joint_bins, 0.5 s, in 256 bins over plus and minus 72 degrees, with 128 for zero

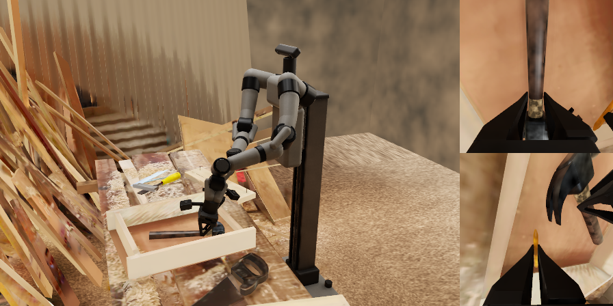R joints -11 -30 -56 -56 -81 31 -59, 455 281 34, 33 27 -90, 82 39 42, 6. L joints -30 37 -18 -66 11 56 -38, 528 397 27, 27 -9 -96, -29 -96 0, 28. Camera 927 1757 852, -33 -88 -34, -94 35 0

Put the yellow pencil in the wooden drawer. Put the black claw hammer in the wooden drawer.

128 128 128 128 128 129 127 71 128 129 127 128 128 128 128 152
